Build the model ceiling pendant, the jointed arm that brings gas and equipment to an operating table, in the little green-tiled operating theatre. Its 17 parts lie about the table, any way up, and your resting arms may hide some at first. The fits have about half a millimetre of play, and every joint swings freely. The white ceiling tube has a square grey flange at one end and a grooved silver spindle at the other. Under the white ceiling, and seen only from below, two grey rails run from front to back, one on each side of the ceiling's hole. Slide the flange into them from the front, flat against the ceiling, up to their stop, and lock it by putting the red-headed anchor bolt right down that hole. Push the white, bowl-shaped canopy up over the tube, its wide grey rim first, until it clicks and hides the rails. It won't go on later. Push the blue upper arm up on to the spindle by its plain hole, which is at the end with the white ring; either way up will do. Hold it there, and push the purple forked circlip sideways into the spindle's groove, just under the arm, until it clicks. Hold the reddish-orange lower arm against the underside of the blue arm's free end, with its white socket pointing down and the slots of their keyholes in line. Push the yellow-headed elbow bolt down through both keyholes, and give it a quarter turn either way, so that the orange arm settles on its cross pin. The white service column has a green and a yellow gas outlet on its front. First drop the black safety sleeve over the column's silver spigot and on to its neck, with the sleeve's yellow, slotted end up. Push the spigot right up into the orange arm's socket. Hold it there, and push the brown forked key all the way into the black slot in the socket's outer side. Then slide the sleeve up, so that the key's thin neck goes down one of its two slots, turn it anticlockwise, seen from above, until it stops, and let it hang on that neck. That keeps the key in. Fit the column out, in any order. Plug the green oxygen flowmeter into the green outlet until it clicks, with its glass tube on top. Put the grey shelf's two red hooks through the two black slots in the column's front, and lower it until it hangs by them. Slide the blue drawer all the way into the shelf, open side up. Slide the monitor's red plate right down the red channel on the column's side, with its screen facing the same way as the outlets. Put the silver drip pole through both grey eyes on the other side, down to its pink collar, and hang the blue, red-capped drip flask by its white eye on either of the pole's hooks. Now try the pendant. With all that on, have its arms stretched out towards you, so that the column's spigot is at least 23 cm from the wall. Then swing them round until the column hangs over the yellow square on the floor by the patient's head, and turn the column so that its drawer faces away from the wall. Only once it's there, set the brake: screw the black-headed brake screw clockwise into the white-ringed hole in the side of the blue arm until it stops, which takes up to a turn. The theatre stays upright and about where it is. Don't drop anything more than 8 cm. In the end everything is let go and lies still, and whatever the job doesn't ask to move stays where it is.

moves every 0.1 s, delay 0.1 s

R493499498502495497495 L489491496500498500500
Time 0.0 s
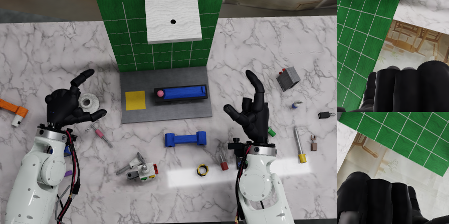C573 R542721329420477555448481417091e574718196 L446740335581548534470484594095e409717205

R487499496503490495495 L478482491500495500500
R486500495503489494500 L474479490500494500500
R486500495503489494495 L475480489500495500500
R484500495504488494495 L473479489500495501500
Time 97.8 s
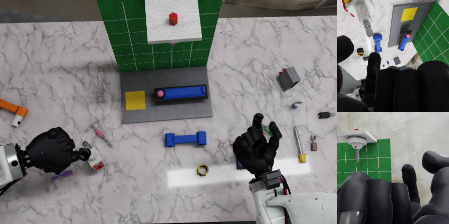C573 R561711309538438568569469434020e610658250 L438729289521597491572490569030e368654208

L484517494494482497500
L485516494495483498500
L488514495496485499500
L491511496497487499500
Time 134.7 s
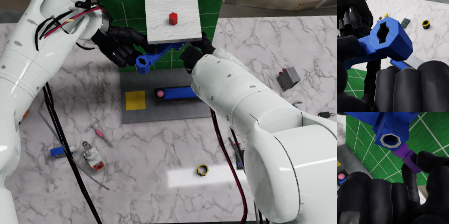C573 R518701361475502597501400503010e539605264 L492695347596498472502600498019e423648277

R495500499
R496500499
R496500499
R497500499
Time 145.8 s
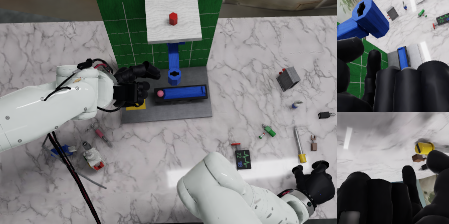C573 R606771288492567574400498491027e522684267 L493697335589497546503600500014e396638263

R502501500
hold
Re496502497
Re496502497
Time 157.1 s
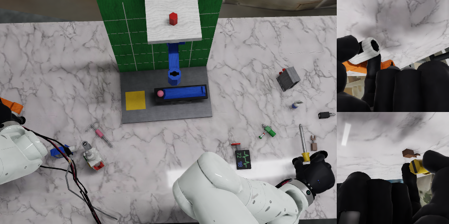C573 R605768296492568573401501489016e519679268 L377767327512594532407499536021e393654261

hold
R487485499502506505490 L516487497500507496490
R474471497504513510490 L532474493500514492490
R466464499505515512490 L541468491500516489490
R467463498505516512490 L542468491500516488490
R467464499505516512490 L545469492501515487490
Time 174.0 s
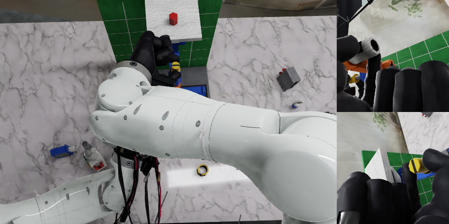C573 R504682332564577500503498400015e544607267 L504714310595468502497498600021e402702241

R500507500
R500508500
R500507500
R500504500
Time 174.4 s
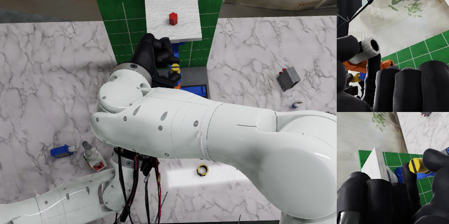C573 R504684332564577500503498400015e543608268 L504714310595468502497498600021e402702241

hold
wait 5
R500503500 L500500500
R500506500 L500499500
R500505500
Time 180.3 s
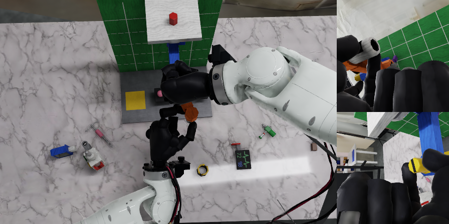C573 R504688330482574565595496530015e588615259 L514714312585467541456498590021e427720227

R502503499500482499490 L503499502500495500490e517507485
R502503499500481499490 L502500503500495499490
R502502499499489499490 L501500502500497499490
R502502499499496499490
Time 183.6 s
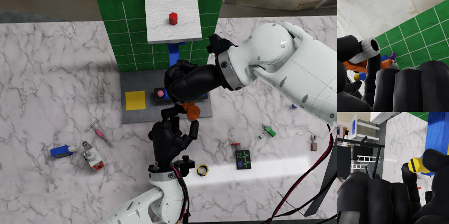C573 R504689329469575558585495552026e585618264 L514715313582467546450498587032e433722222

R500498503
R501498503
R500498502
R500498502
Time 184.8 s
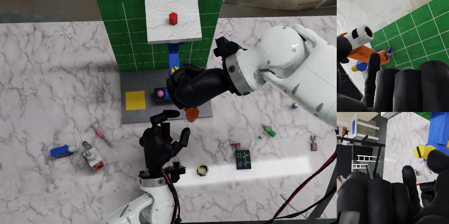C573 R507682325469574559586495551027e589614258 L508717309582466546451498587033e428722216

R502495494 L493503496
R502495494 L493502497e499501487
R502497496 L495502498e502501487
R501499498 L496502499
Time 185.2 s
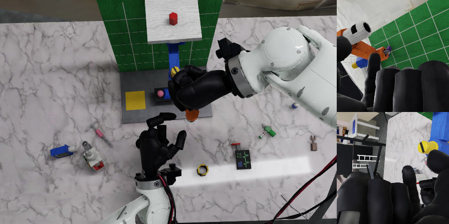C573 R508680324469574559586495551027e590613257 L505718307582466546451498587033e427722213

hold
hold
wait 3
R505499485496501506500 L496503498502500507500
R510497471492502512500 L492506497503501514500
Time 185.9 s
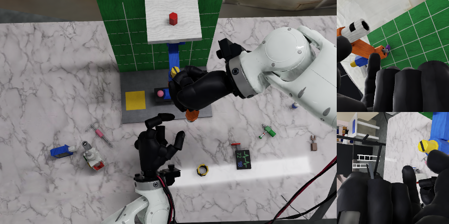C573 R509680321468575558586498551027e593614255 L505718307583468546451496587033e426722212

R509498473492502511500 L492507497503501512500
R509501474492503511506 L491506497504501513500
R511502471490504514506 L489508496504501517500
R513509472487505515506 L486509495505501520505
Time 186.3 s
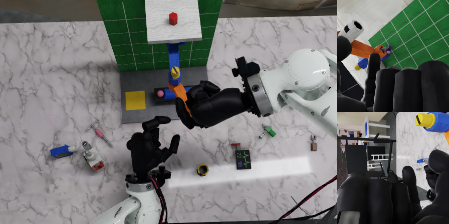C573 R514680310457575550587520545032e603620248 L501722305589485544454482587033e418720212

R512512476487506515500 L487509495505501520505
R512517481487508514500e522529483 L487509495505501519500
R511519483487508513500e519529484 L487508495505501519500
R510520486486509512500 L487509495505501519500
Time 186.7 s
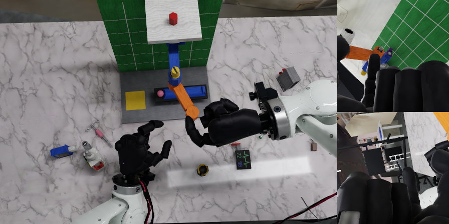C573 R519686302447574541585544531034e612630241 L496725303590508542463464586037e408716213

R510520488486510512500 L487509495505502519500
R510522491486510511506 L487509495505502519500
R510524492486510511506 L486508496505501519500
R509525492486511510505 L487508496505501519505
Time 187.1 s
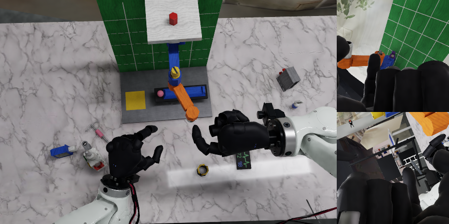C573 R523694299440573534579561509039e616638236 L491729301586529542477450583037e399710214

R509525493485511510500 L487508495505501519505
R508525494485511509500 L487508495505501519500
R509527495485511509500 L487509495505501519500
R508527495485511508500 L487509495505501519500
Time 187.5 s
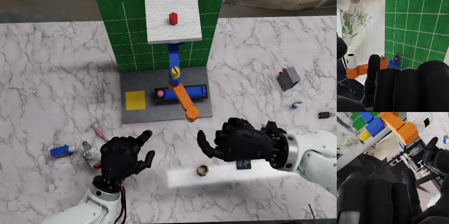C573 R526703296435571529569570484041e617644235 L486733299576549543493440580040e391703215

R508528495485511508500 L486508495504501519500
R508528496485511508500 L486508495504501519500
R507530496485511507500e500515501 L487508495505501519500
R506529497485511506505e500515501 L487508495505501519505
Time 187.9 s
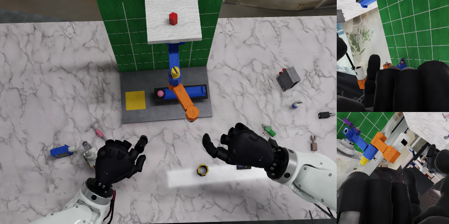C573 R529714295432569524557571459041e617649236 L480737296560566546512436576040e385697216

R507529498484511506505 L487508496505501519505
R506530497484511506500 L487508496505501519500
R505530497484511506500 L487508495505501519500
R505531496484510505500 L487508495505501519500
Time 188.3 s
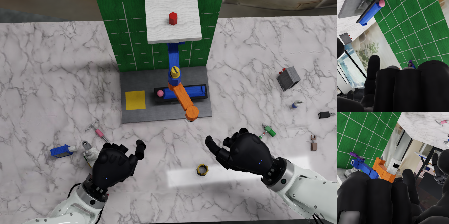C573 R532725294429568519542563434044e617654238 L475740294541577550531437572044e380690217

R505531496484510505500 L487508495505501518500
R504532497484510505500 L487507496504501518500
R503533496484510505500 L487508495504501519500
R503534496484510504500e497518501 L487508495505501519500
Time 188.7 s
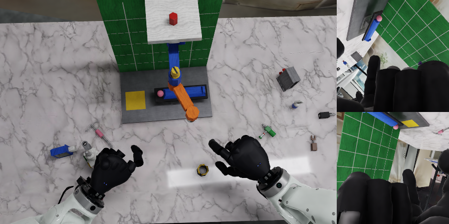C573 R534737293427567515527548416044e615660240 L470744292519582554549444567044e377685217

R503535495483509504500e497519500 L487509495505501518500
R503536496483510504500 L488508495504501518500
R501538496483509503500 L488508495504501518500
R500524496490505502500 L493504497502501510500
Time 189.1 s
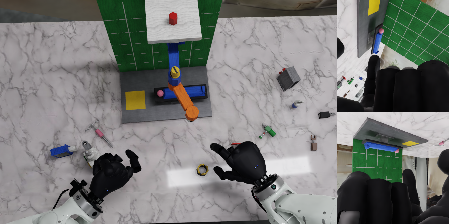C573 R535752292425566509512527404044e613666242 L465748290498580559563455563044e376682217

R500523497490505501500 L493505496502501510500
R501531498486507502500 L491507496504501515500
R500525497490505502500 L493506496503500511500
R501526497490505502500e496514500 L493506496502500511500
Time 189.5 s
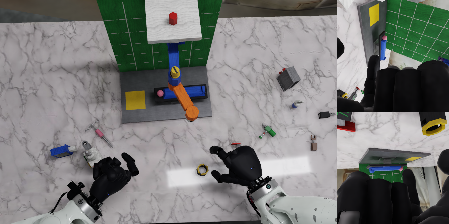C573 R535761290424565505505513401045e611671244 L462750289486577563570463561044e375681216

R501529497488507502500 L491507495502501513500
R501525497489506502500 L493506495502501511500
R499512498495502501500 L492508495503501513500
R500504501 L489509494504501517500
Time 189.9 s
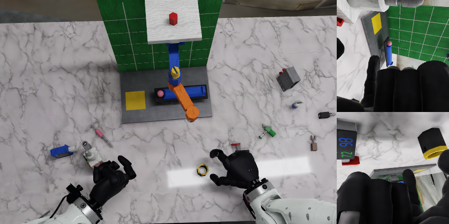C573 R536770289423564501498500400045e609675244 L458752288472570566577475559044e375681216

L490510493504501517500
L492508494503501514500
L494507495502501511500
L497504497501500506500
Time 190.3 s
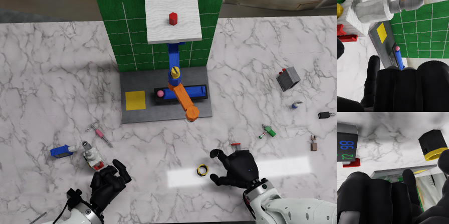C573 R536770290423564502498500400045e609675245 L454755286459559570582490557044e376682216

L498504497501500505500
L496505497501501507500
L495506496501501508500
L494506496502500508500
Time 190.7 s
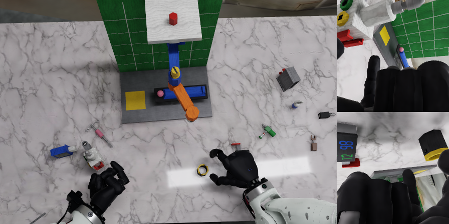C573 R536770290423564501498500400045e609675245 L453756285454553571583496556044e376683216

L496505497501500506500
L499504497500500503500e501500505
L500501499
hold
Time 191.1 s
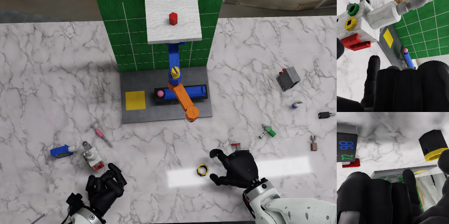C573 R536770290423564501498500400045e609675245 L452757284451550572583500556044e376683216

hold
hold
hold
R500501499500502500500 L502503501
R499501497501505500500 L504504502
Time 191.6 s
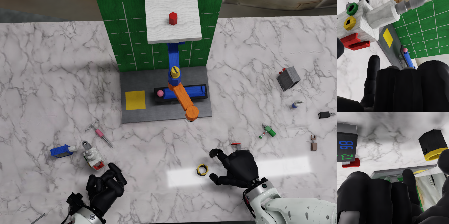C573 R536770290423564502497499400045e609675245 L452758284451550572583500556044e376683217

R498500497501503500500 L504503501
R498500498
hold
hold
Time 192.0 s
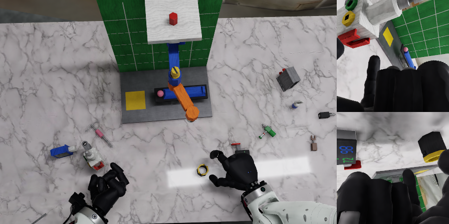C573 R536770289423564505494500400045e608677245 L453758285451550572583500556044e377684217

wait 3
R493505499 L495504506
R488510498 L491508511501501500500
R487512497 L489508512
R494508498 L493505508
R496506499500501499500 L494504507
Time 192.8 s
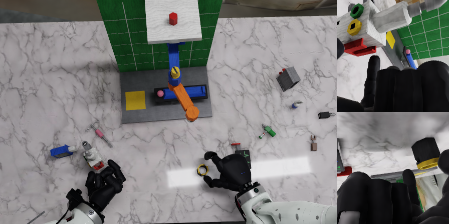C573 R531773288423564504494500400045e605680246 L450761288452549572583500556044e377684218

R496506499 L495504507
R494506498 L495504507
R495506499 L496503506
R497505499 L497502504
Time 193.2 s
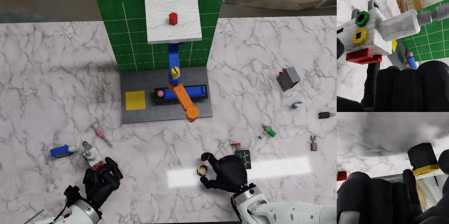C573 R529776288423564505494500400045e604682247 L448763290452549572583500555044e377684218

R497505499 L497502505
R497506499 L497503505
R497505499 L497502505
R499503499500501500460 L499500503501500500460
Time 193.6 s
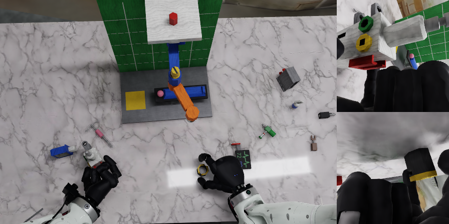C573 R527777288423564505494500400045e602684248 L446764291452549572583500556044e377685219

R501501500500501500460 L500499502501500500460
R501501500500501500474 L501499501501500499472
R501501500500500500474 L501499500500500499472
R501501499500500499474 L501499500500500500472
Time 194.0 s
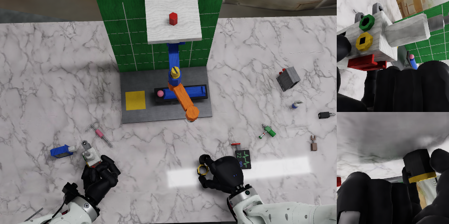C573 R527777288423564506493501400031e602685248 L446764292452549573583499556033e377685219

hold
hold
hold
hold
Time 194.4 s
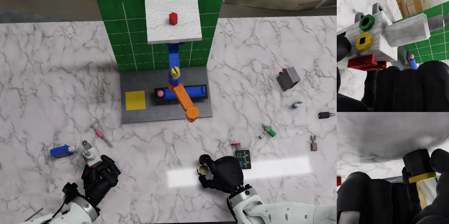C573 R527777288423564506493501400031e603683247 L446764292452549573583500556033e377684218

R501490499 L500489500
R501478500 L500478500
R499470501 L499471501
R497469502 L499470502
R497480501 L499481501
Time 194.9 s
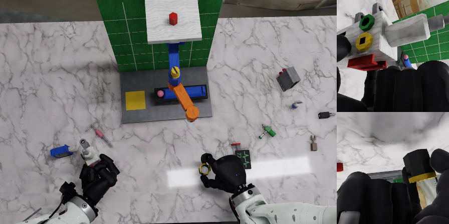C573 R528768287424565506493500400031e606679246 L446755291452549572583500555033e375680218

R498491501 L500493501
R499498500
hold
R499498501
R499498501
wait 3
R498484500500493501490 L508499503500507500490
R497470500500486501490 L517497505500515500490
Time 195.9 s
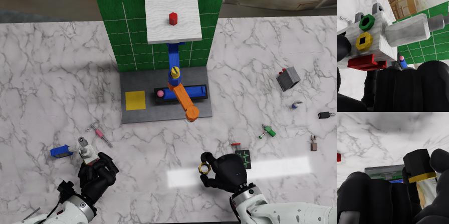C573 R527764287423564502497500400031e609674245 L448753292455549574585500552033e374678217

R499474503500489500490 L513496506501512500490
R499473502500489499490 L513497505501511500490
R497468499499485500490 L520497504500515500490
R499474502500489500490 L516497504501512500490
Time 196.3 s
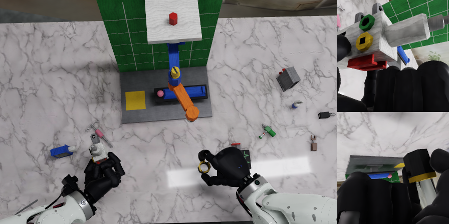C573 R526753287425564486517499401031e613664242 L455753293471550581594500534033e374677219

R499473503501488500490 L516497503502512500490
R497469500500484500490 L523499499500516500490
R499473504501489500490e508489483 L518499500500512500490
R498473503501489500490e507492483 L518499500501512500490
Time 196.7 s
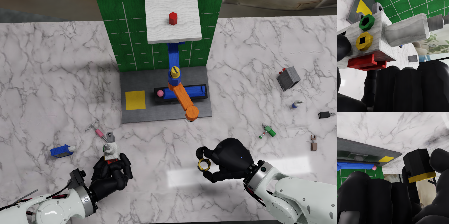C573 R525742287428565474534500406031e617657237 L462752293485549586599500517033e374677221

R497468500499485500490 L524501498501516500490
R498472504501489500490 L519500499501512500490
R498472505502489500490 L520500498501512500490
R497468500500485500490 L526501494500516500490
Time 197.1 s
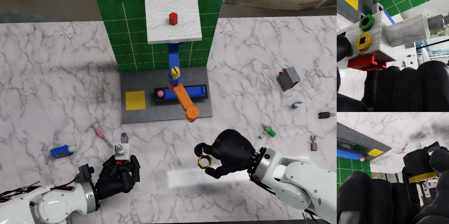C573 R524732286434564460551498414031e618653233 L471753292502549587600500498033e376680224

R498473504501489500490 L521500497500512499490
R499473506501489500490 L521500498501512499490
R498469502500485500490 L527501494500516500490
R498473505501489500490 L522500496500512500490
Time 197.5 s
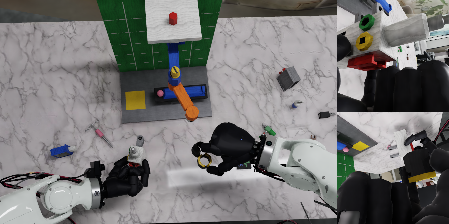C573 R523719286443564447567499426031e618650234 L481753290520549585597500478033e379683229

R499484504501491500490 L523500497501513500490
R498491501500489500490 L530502493501517500490
R499494503500492499490 L537499493501520500490e519507530
R500498503 L537498494500520500490e522506532
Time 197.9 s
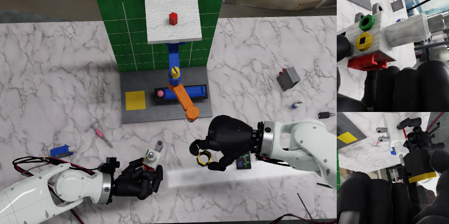C573 R522714287451564441576499435031e617649237 L492754287538549578590500457033e385686237

Re501504498 L536497496500520500490
Re501504498 L537496496501520500490
L535495497501518499490
L530494499500515499490
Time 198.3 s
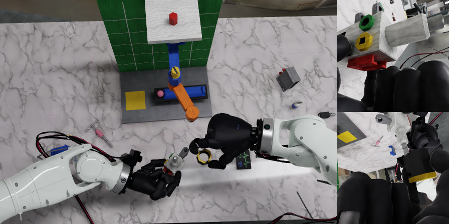C573 R522714287451564441576499436031e617649238 L506753286558549565575500434033e394689248

L524495500500513500490
L514497501501507500490
L511497501501505500490
L511497499500506500490
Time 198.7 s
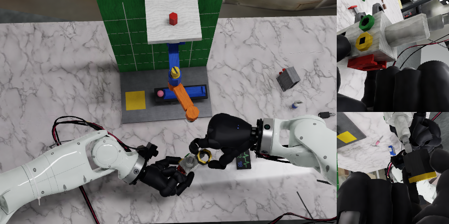C573 R522714287451564441576499436031e617649238 L513752286565549558566501425033e401689255

L513495500500507499490e513496513
L510497500500505500490e511496511
L507498500501505501490
L507498499500504500490
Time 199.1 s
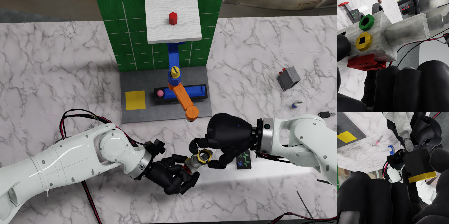C573 R522715287451564441577498436031e617649238 L517750286569549552560501420033e406689259

L507498500500504499490
L507498500500504500490
L506498500500503500490
L503498500
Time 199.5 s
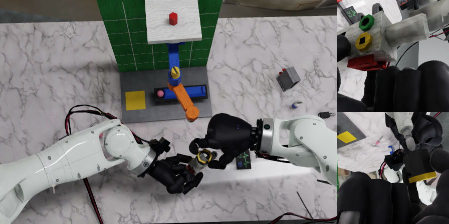C573 R522715287451564441577498436031e617649238 L520749286572549549556500417033e408689260

hold
hold
hold
R501504501501501501490
R501508501502501502490
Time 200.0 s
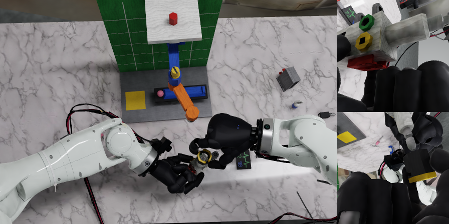C573 R522715287451564441576499435031e617649238 L520749286572549549556500417033e409689261

R501514501
R500517500
R500519500
R500519500
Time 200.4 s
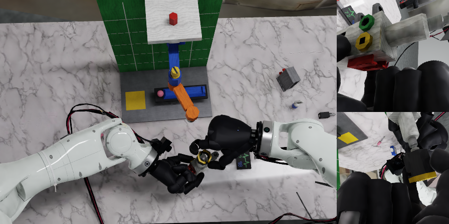C573 R522720288450564442576501435031e616651240 L520749286572549549556500417033e409689261

R500516500
R500513499
R500511499
R500511499
